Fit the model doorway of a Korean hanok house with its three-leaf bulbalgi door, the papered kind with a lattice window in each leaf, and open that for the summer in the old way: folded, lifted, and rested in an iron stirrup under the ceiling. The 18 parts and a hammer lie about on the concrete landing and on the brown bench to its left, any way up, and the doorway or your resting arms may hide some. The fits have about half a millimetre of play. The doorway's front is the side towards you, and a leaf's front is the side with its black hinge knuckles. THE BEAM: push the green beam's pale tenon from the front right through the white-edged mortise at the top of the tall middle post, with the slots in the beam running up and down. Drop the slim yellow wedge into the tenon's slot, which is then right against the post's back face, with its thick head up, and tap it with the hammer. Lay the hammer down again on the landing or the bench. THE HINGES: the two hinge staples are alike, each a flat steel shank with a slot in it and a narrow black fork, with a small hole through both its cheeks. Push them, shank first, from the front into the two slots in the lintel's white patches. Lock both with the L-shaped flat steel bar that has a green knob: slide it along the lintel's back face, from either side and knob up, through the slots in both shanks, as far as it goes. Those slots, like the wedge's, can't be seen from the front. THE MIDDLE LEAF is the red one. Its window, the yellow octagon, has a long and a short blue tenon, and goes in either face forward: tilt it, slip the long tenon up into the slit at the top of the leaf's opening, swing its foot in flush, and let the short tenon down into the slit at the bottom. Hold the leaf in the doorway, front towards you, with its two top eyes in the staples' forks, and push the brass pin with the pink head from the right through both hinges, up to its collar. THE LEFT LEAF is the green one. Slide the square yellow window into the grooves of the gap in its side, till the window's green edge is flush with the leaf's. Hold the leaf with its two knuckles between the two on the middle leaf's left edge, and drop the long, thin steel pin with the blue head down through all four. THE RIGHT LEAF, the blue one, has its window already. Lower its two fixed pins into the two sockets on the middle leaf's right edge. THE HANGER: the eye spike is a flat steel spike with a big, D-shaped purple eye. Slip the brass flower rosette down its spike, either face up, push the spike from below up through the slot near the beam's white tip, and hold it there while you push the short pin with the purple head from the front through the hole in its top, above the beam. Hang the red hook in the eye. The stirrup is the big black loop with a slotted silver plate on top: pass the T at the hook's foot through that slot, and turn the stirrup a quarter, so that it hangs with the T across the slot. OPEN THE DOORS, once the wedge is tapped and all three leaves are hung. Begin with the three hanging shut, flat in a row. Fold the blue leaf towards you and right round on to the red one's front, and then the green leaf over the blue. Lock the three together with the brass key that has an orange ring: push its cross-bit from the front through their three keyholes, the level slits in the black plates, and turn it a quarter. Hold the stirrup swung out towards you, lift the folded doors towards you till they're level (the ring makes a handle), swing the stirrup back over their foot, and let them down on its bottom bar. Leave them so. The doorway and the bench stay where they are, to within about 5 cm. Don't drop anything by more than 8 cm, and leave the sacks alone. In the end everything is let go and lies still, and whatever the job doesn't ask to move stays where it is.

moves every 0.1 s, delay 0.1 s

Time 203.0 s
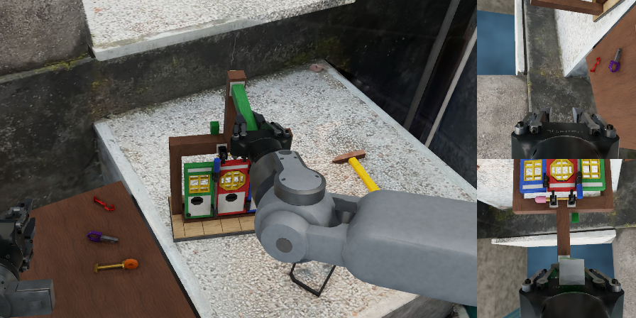C543 R510631421482524595402500481020e606592317 L422672396493533594503594467036e406566286

R500500500500500500514
R500500500500500500505
hold
hold
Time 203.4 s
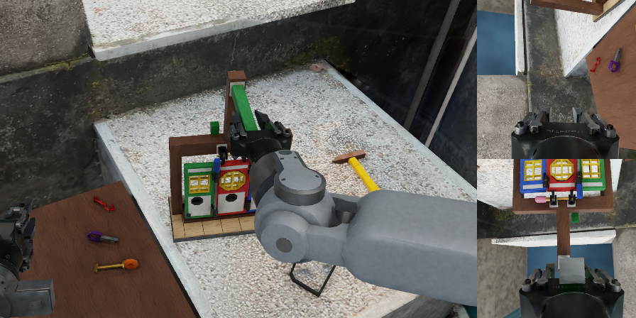C543 R510631421482524595402500481035e606592316 L422672396493533594503594467036e406566286

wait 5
R501492497
R501485493
R502474488
R503470484
R507477476502500500500
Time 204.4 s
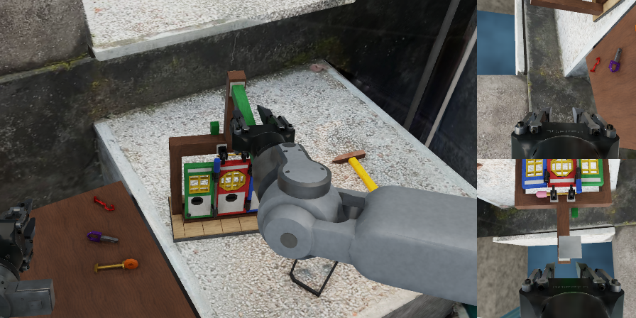C543 R511625418482525595402500482035e608591313 L422672396493533594503594467036e406566286

R510488469
R514499455502499501500
R517501445503499501500
R515504445503499500509
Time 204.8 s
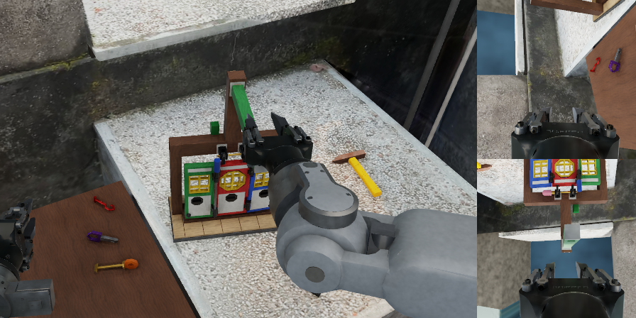C543 R516620403483522596402500482035e614590306 L422672396493533594503594467036e406566286

R512505449503498500509
R504511461502498500506
R496518471502499500500
R485529484502499500500
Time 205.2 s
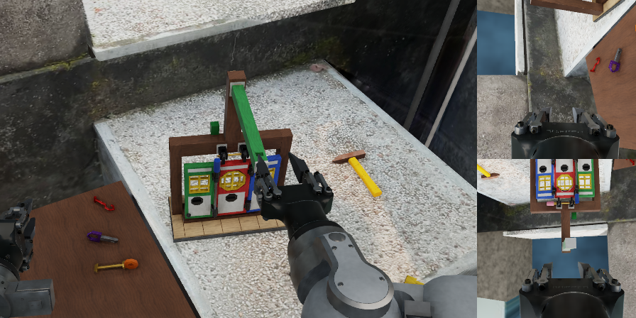C543 R520623386482518597402500482043e620592300 L422672396493533594503594467036e406566286

R477539493501499499500
R479540509501499499500e462489533
R482536520e466496530
R492530535501501499500
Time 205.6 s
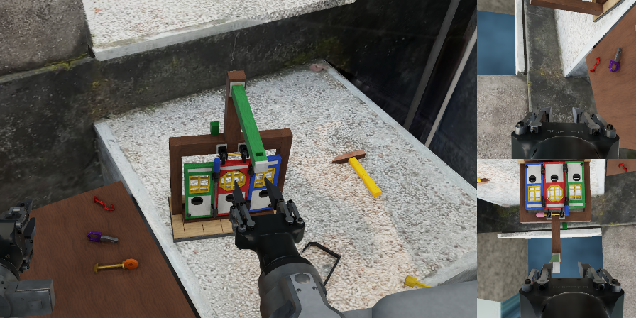C543 R512636386481514597402500481043e610590311 L422672396493533594503594467036e406566286

R494525544
R497524550502501500500
R498522551e492527523
R498526553502501500500e493532524
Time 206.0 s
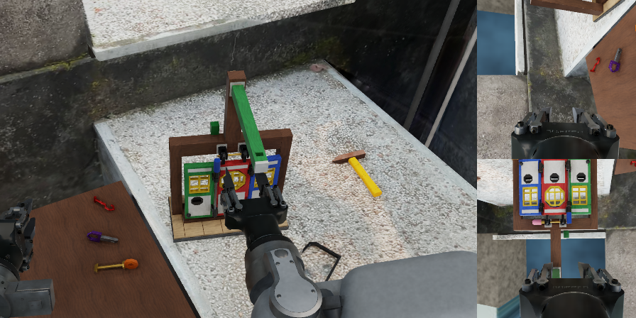C543 R509645403481512597402501480043e603594320 L422672396493533594503594467036e406566286

R497525556
R498522548502501500500
R499516540
R499512526e498524511
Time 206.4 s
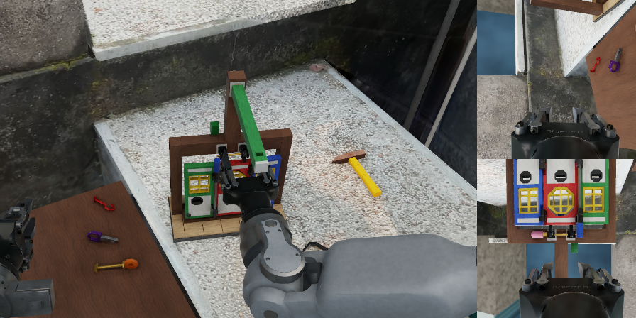C543 R508654423481509598402501481043e600604328 L422672396493533594503594467036e406566286

R500507516501501500500e503523507
R501504507
R501501503
hold
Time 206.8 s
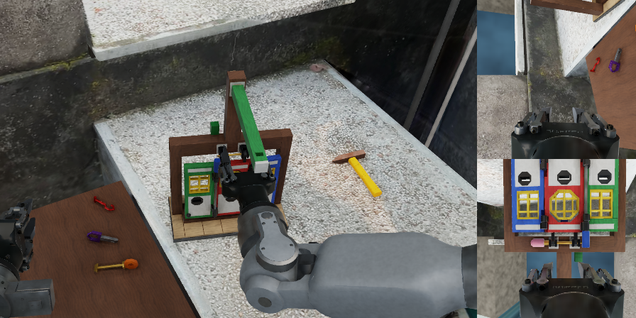C543 R508657429482508598402502481043e599611331 L422672396493533594503594467036e406566286

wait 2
R499500506
R497501512
R496503517
R495504519e496512506
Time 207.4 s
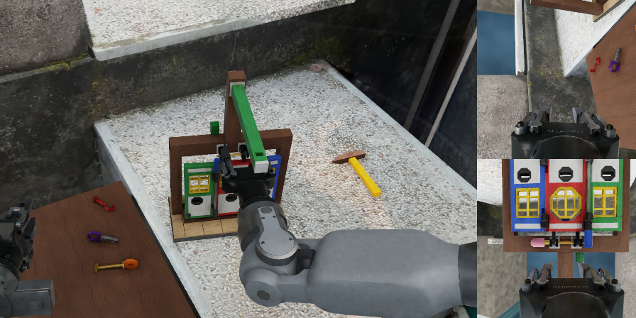C543 R508657432482508598402502481043e598612331 L422672396493533594503594467036e406566286

R497503518e497513505
R497502516
R496501512
R497501509
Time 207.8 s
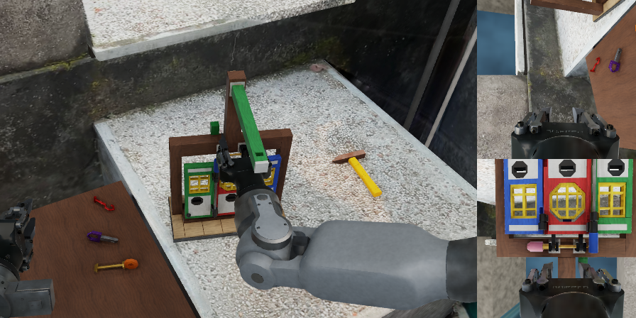C543 R507658439482508598402502482043e597615333 L422672396493533594503594467036e406566286

R498501505
R499501502
R498501500499500500460
R498501499499500500460
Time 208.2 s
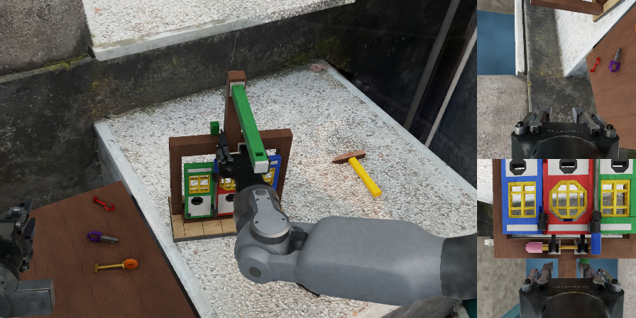C543 R507658441482508598402502482038e596616334 L422672396493533594503594467036e406566286

R499500499500500501468
R501500500500500501471
R500500500500500500471
R500500500500500500471
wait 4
R502500496
R503500493
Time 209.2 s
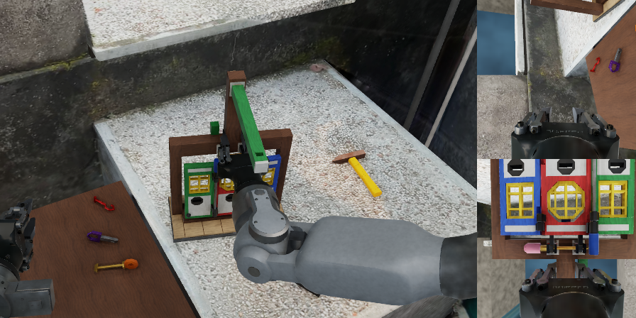C543 R506658441482508598402501481030e596616334 L422672396493533594503594467036e406566286

R503500491
R503501491
R503501490
R503501490
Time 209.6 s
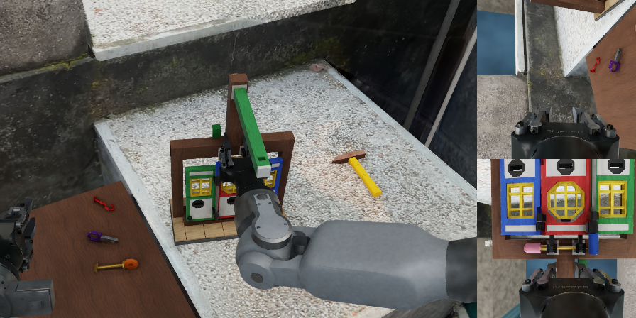C543 R507658438482508598402501481030e597615333 L422672396493533594503594467036e406566286

R502501493e507506498
R502501494e507507498
R502501494
R502501493
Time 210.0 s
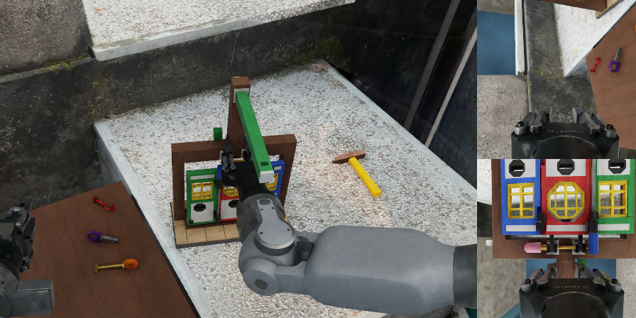C543 R508658436481508598402501481030e599616332 L422672396493533594503594467036e406566286

R502501493
R502501493
R502501493
R501501494
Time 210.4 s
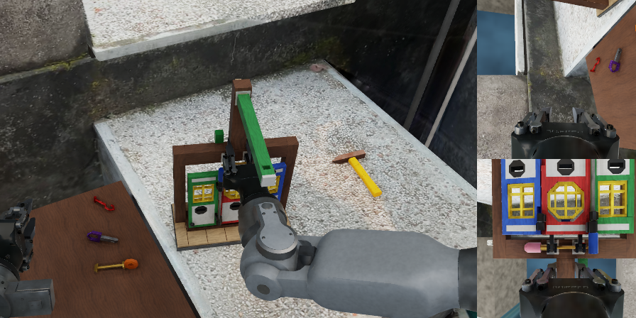C543 R509658434482508598402501481030e600617332 L422672396493533594503594467036e406566286

R501502496
R500502498e503505500
R500501498e502505500
R500501498
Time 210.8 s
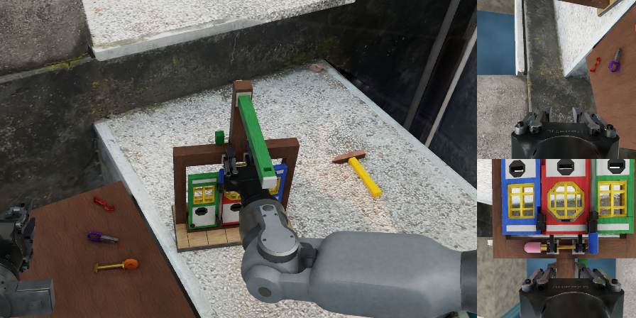C543 R509658433482508598402501481030e601617331 L422672396493533594503594467036e406566286

R500501498
R500501498
R500501498
R500501498
R500501500
R499501502
R499501503499500500490
hold
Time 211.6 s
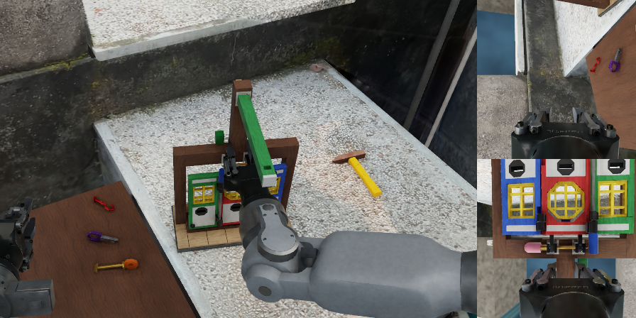C543 R509658434481508598402501481030e601618331 L422672396493533594503594467036e406566286

hold
R500500500499500500515
R500500500499500500515
R500500500500500500513
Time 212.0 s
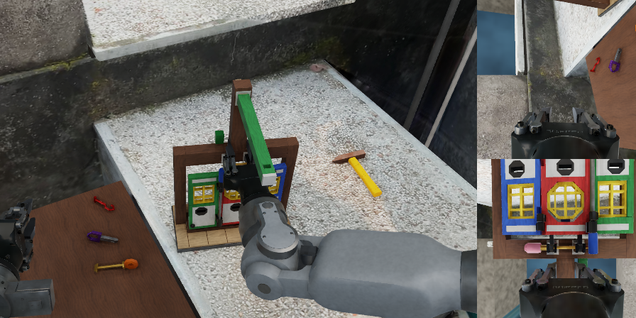C543 R509658434482510598402501481035e601617331 L422672396493533594503594467036e406566286

R500500500500500500505
hold
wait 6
R502499493
R504498485
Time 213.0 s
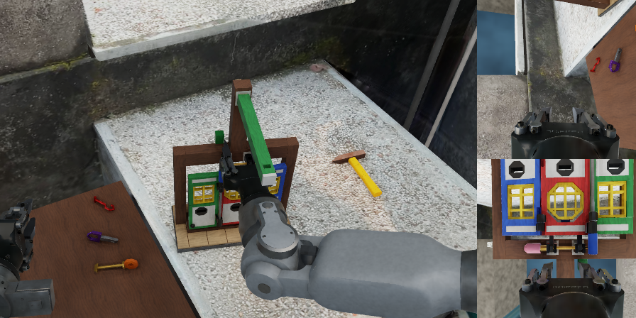C543 R509658434482510598402501481043e602617331 L422672396493533594503594467036e406566286

R506497474
R507497467
R514504473495503505500
R521510481490507511500
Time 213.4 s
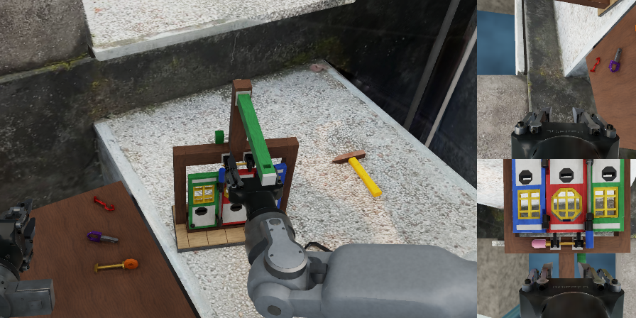C543 R512658424483511598401500483043e606617328 L422672396493533594503594467036e406566286

R533514486485512518500
R540520487481515522500
R545521487479516524486
R547522487478517525486e532523475
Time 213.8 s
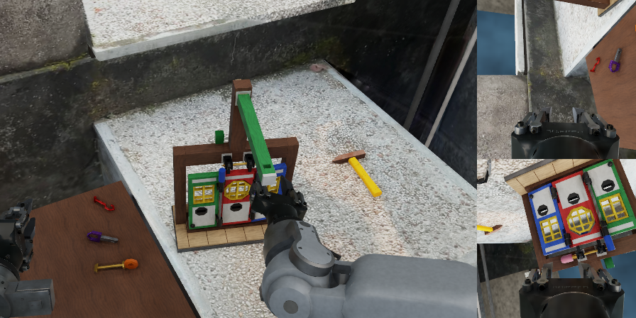C543 R527666418496532595404471505042e614620322 L422672396493533594503594467036e406566286

R549521488478518526490e532524472
R550522488478519526500
R552520491478519525500
R552520491478519525500
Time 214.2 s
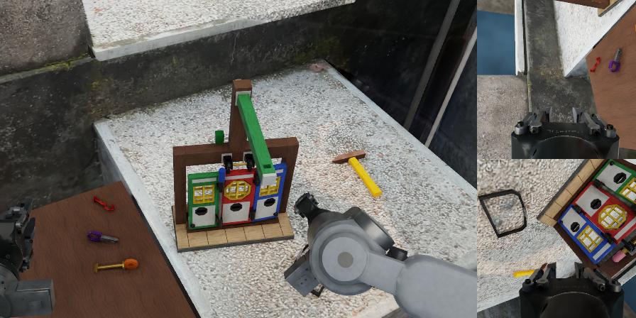C543 R547677412501561579428446542031e626628310 L422672396493533594503594467036e406566286

R553520492478519525500
R553522492478519525500
R555522492478520525500
R555523492478520525500
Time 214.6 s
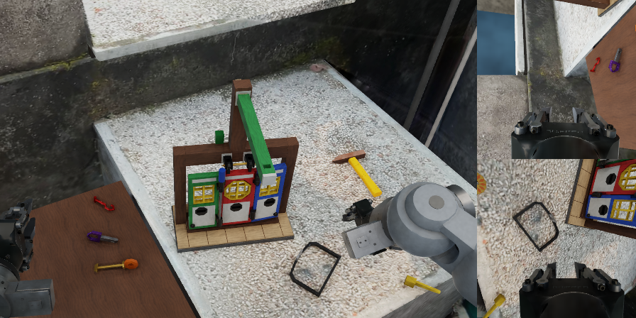C543 R567687406490582556466444576031e634633298 L422672396493533594503594467036e406566286

R556523492477520524500
R557524491477520524500
R556524492478519524500e504498491
R555525491477519523500e501496498
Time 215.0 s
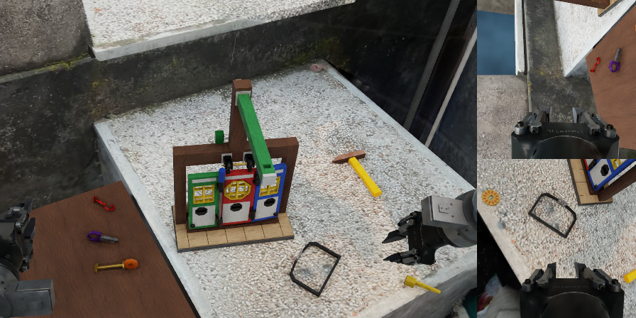C543 R586697400467589532506468594031e638636290 L422672396493533594503594467036e406566286

R549521493481516518500
R540517496485513514500
R524513497490509509500
R516510499494506505500
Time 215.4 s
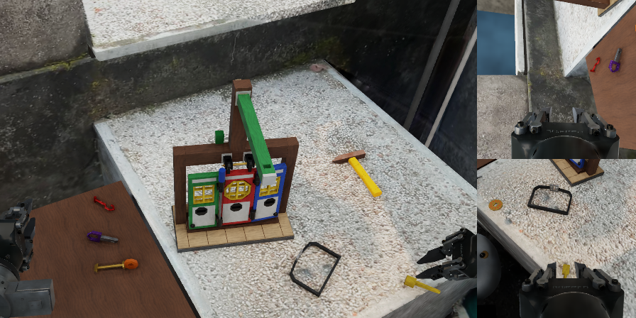C543 R603704396449584520531496595031e638635290 L422672396493533594503594467036e406566286

R505504498497502503500e498493504
R502503499e499492503
hold
hold
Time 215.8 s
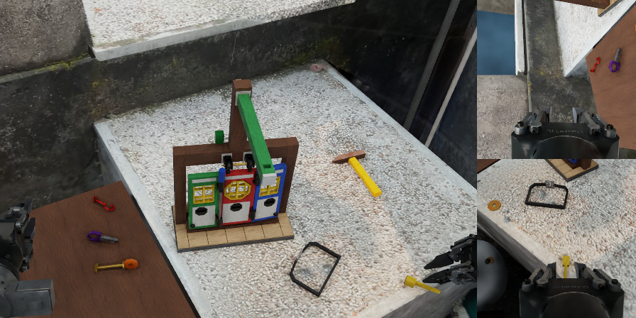C543 R606706395447583518534501594031e637634291 L422672396493533594503594467036e406566286

hold
hold
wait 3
R506500498499503497486
R512500496498506494486
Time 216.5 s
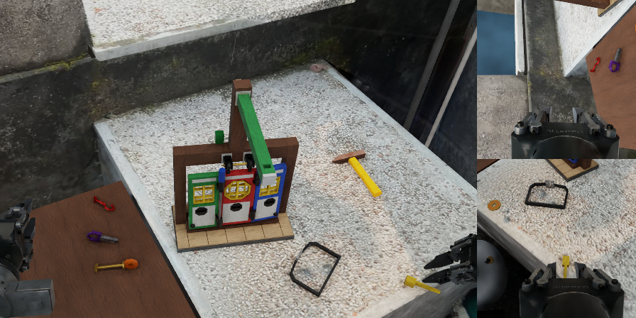C543 R606706395448583519535501594029e637634291 L422672396493533594503594467036e406566286

R512500494499505494490
R510500494499504496500
R505501496499502498500
R502501498
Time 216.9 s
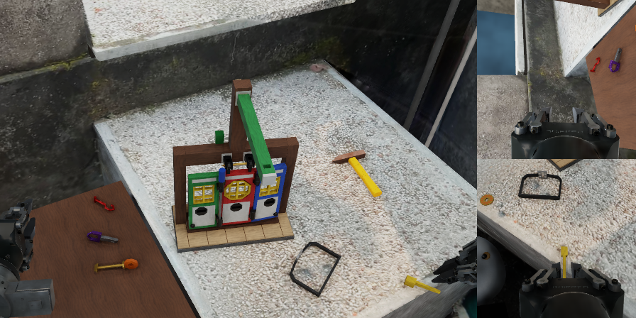C543 R610706393454587520541500591018e638633288 L422672396493533594503594467036e406566286

hold
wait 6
R499505501
R498509501
R495515501500501500500
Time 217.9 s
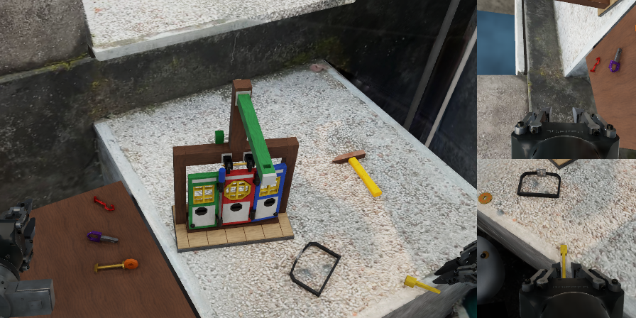C543 R611707393455587521542500591018e639633288 L422672396493533594503594467036e406566286

R493517502
R493516500
R494514501
R494511501e498495504
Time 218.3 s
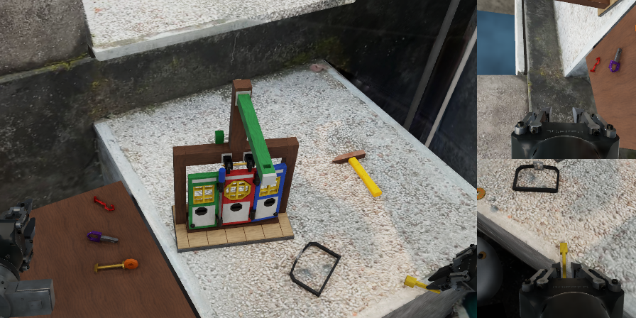C543 R609713394456587521543500590018e638634289 L422672396493533594503594467036e406566286

R495509501e499494503
R497505501
R497502502
R498501501
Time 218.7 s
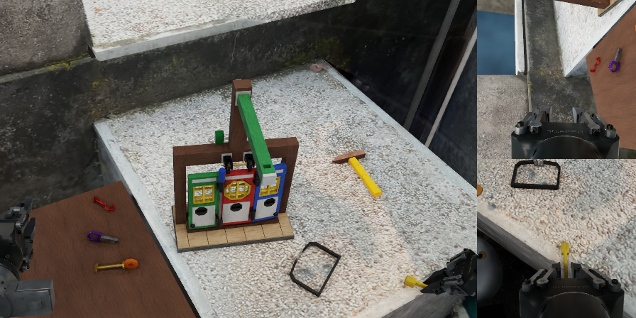C543 R608717394456587521542500591018e638633290 L422672396493533594503594467036e406566286

R498501501
R498501500501499500483
R498500500501499500483
R498500500500500500490
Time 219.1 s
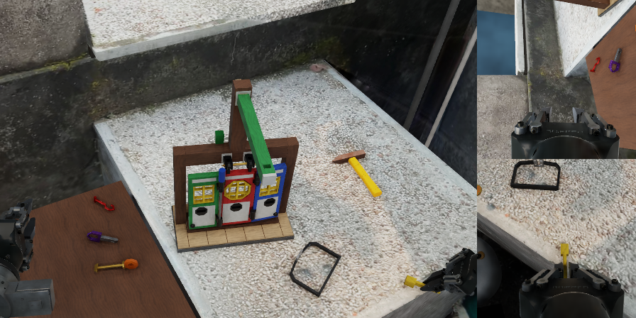C543 R608717394456587521542499591008e638633290 L422672396493533594503594467036e406566286

R500500500500500500495
R500500500500500500495
R500500500500500500495
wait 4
R500491500 L503500499498500498494
R500483500 L506501497497499496494
R496474501502499500495 L514499495495499492500
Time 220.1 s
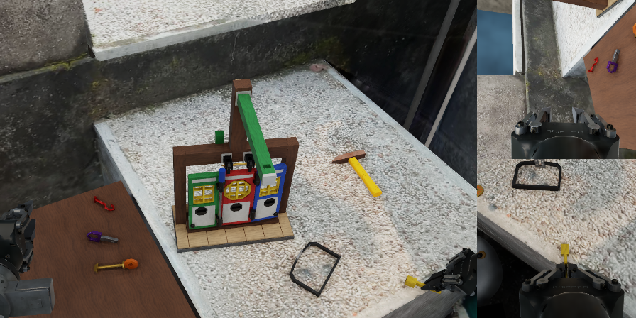C543 R608715394456587521542500591005e638633289 L423672396493535594504594465033e406566285

R493470501503497500495 L521501492492499489500
R475475497509490499495 L528499490490499485500
R460482493514483498495 L533500488487498481500
R443484486518476497495 L536498487486498480500
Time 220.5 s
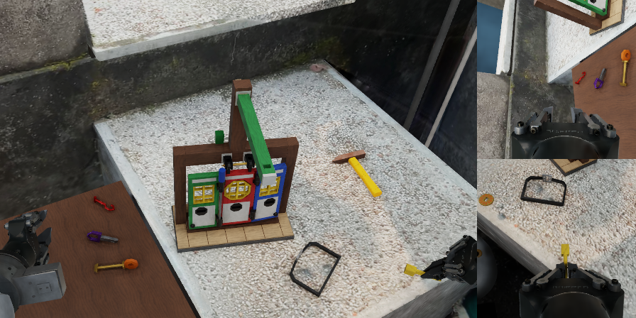C543 R602706394456586524533490594005e639632286 L431674391498550587522585452031e404564278

R436482486521474497495 L536496489487498480500e482506480
R432481484521472497495 L535496489487498480500e479510486
R433482483521472496495 L535497489487497479500
R433481484522473496495 L535496490487497480500
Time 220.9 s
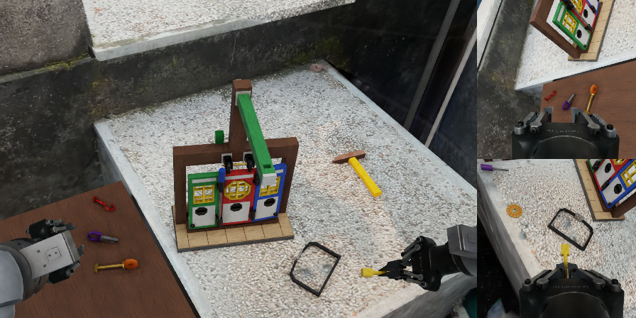C543 R577699390451581532496461592005e641632280 L447675384513567573546561436031e398565271

R433481483522473496495 L534498489486498480500
R433482482522472496495 L534498489486497480500
R433482483521472496495 L533499489486497480500
R433482482521472496495 L534499488486498480500e486515509
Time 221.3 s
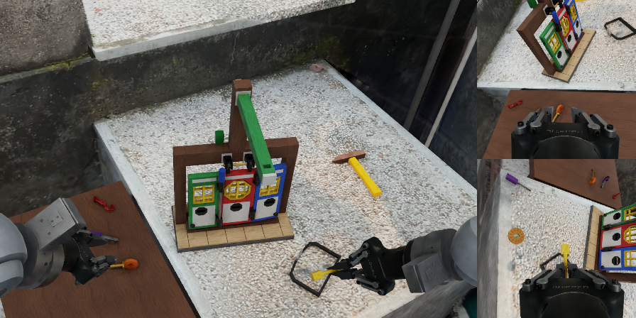C543 R551692386444574537460437566005e640632282 L462675377531575558563529428031e393569271

R433482483521472496495 L533500488486497480500e487515511
R433483482521472496495 L533500489486497480500
R433483483521472496495 L531500489487498482500
R436484482520473496495 L526500491489498484500
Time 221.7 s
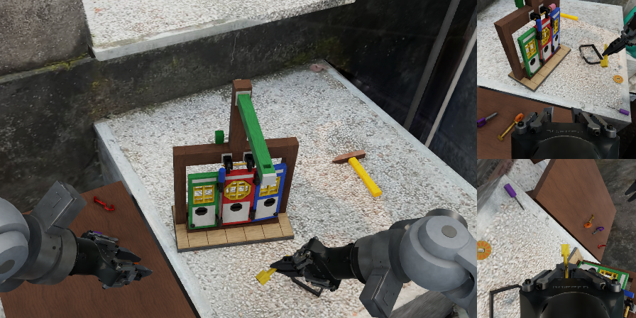C543 R523684382435567535436426522005e637630292 L476676371551575542569494428031e389574276

R438485483520474497495 L523500491490498486500
R448487486517479497495 L518500494492498489500
R457490488513483497495 L514500495494499492500
R471492492509488499495 L509500497496499494500
